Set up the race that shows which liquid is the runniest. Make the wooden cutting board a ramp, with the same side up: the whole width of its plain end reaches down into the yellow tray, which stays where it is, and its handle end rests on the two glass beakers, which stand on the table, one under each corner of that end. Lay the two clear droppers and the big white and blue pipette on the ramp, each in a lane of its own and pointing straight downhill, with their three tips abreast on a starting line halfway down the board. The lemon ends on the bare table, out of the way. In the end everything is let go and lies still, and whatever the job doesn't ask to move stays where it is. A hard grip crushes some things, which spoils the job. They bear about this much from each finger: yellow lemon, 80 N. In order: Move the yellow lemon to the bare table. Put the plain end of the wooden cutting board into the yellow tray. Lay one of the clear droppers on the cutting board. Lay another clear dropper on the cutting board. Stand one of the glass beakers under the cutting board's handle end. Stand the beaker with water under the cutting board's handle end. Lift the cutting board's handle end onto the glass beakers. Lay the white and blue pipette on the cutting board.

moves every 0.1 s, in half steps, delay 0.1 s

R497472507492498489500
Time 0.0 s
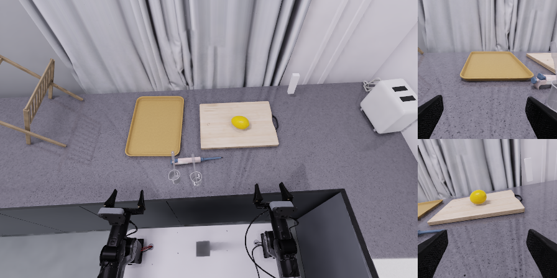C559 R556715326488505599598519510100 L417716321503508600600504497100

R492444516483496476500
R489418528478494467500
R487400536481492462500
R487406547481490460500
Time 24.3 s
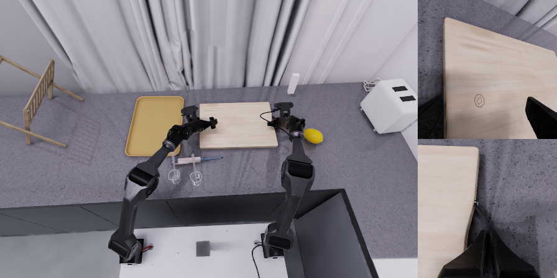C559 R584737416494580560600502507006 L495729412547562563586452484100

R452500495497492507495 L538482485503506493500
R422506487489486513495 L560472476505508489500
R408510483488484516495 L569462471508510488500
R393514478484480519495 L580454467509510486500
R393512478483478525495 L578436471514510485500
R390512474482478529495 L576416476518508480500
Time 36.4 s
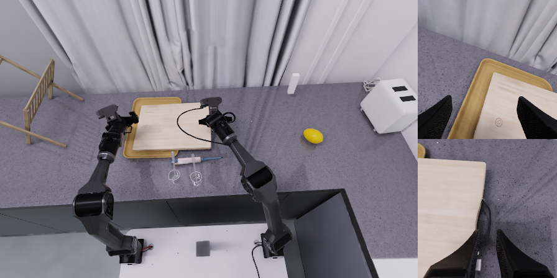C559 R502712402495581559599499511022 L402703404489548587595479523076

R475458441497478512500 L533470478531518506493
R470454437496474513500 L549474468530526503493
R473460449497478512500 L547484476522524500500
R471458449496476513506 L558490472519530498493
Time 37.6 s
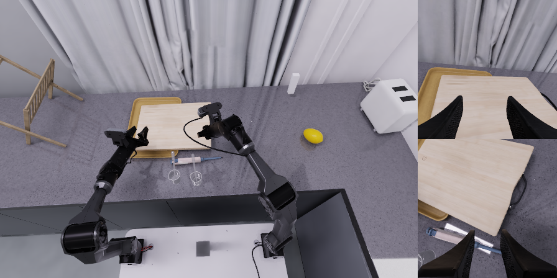C559 R496696376466583543590514542033 L426696382529519594594478475051

R463490438492474516500 L563536448492532485494
R462498440490474515500 L559538446490530484495
R461502442490476517500 L558540444487530485500
R466500459492482516500 L539534465489520486500
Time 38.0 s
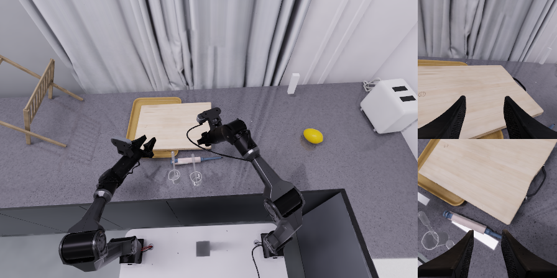C559 R494695366458583536583520552034 L437699370547519586587475458045

R464506460492482516500 L536536466487518485495
R463512458494482517500 L537540460485520486495
R460518454493480519500 L540542453481522484500
R463512462494484517500 L532536466483516485500
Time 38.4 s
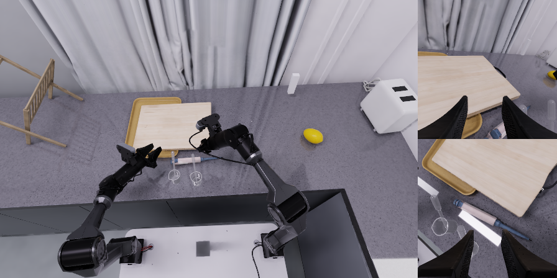C559 R492697359452583529578525558034 L444701361559519579580472447041

R464512469494486517500 L525534472483512485495
R464512474495488515500 L519532478483510485495
R466514475493488514500 L518532482483510485500
R467512477493490514500 L513530486482508487500
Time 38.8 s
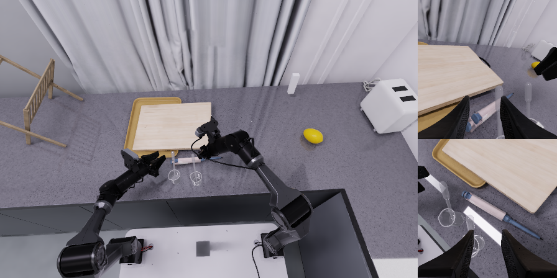C559 R490701355448582524573528563034 L449704353567520571573467440036

R469508481493492514500 L511528492484504488500
R470506484493494514500 L508526497484502488500
R471504486494494513500 L505526503484500488500
R471504486494494513500 L505526503484500488500
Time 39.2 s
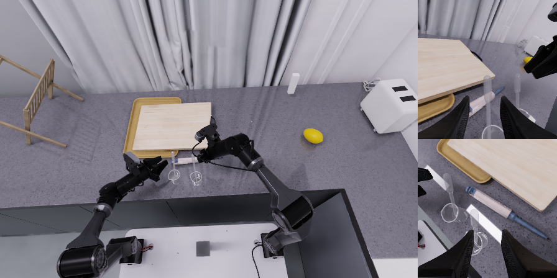C559 R489703352446582521570529565034 L451705349571521567570465437036

R471504486494494513500 L505526503485500486500
R471504486493496514500 L506524501485502486500
R472500489493496514500 L504522506485500489500
R473498492494498513500 L500520513487498489500
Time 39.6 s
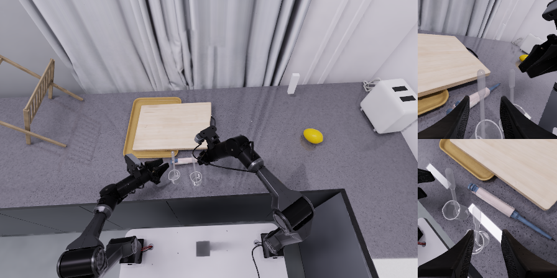C559 R489705351445581520568530567034 L453706346573522564567464436036

R474496494494498513500 L496520518487494489500
R473494496495500511500 L496520518487494489500
R475496497493500510500 L496520518487494489500
R476496495492500512500 L495518520487494489500
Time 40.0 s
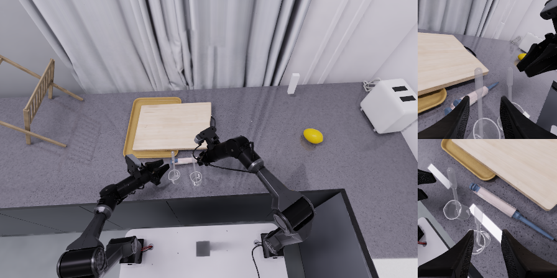C559 R488705350444581519567531567034 L453706346574522564567464435036

R479496497493500510500 L496518518487494489500
R484498501497500507500 L498514514490496493500
R490502502 L498508508494498495500
R494502504 L501504503
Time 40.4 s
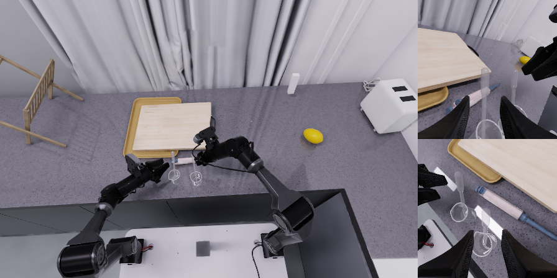C559 R486704349441579518566535566034 L452708348573522565567458439036

hold
hold
hold
hold
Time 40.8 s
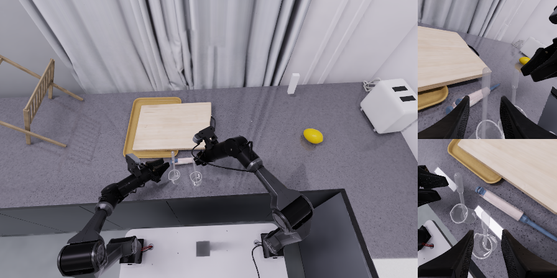C559 R486704350440578518566535566034 L453708348573522565567457439036

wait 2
R490510502500502500500 L513502511502502501500
R482518505500504500500 L523502522502504501500
R480524506500506500500 L525500527
R486526507498508499500 L521494530505502503500
R496522505498506499500 L512492521505502503500
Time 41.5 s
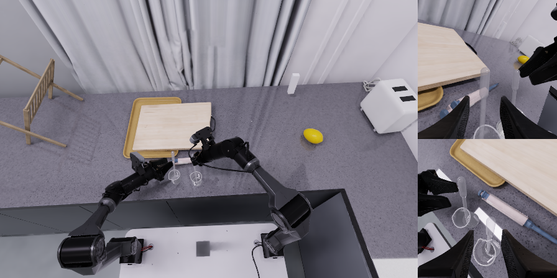C559 R482705350439577519566536566034 L456710350575522563565455438036

R497522505497506496500 L510492516505500503500
R497522505 L511492514505500503500
R496522505 L513492515505500503500
R497522505 L512492517506500501500
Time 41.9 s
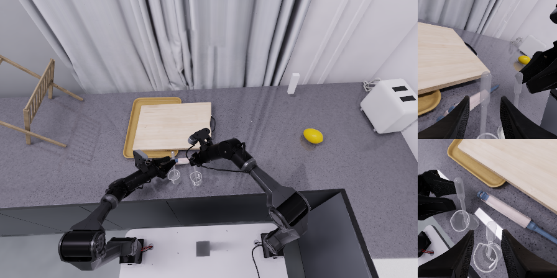C559 R480708351440578519567536565034 L459711352575523562565455439036

R497520505 L512490517508500502500
R497520505 L511490514508500502500
R501518503 L506488510507500503500
R504514502 L504486506507502503500
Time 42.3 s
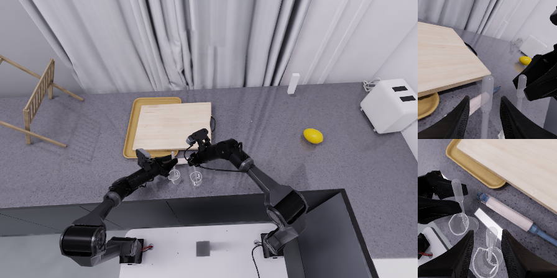C559 R478710351440578519567536565034 L460712354575523563565455439036

R506510501 L501484503508502502500
R506510501 L501484503508502502500
R509508500 L502486501508502502500
R509508500 L502484501508502502500
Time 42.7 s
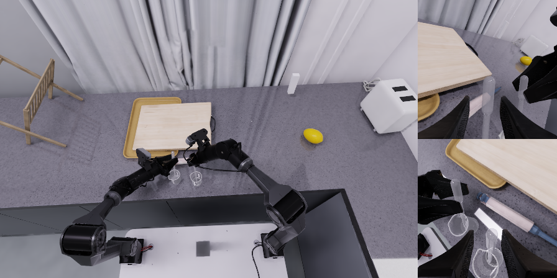C559 R478710351440578519567536564034 L460712355574523563565455439036

R506506501501502498495 L502486501506502501495
R504502500500500500495 L502488501504502500495
R502498501502500501492 L501492498503502499492
R502498501502500501492 L502494496502502501492
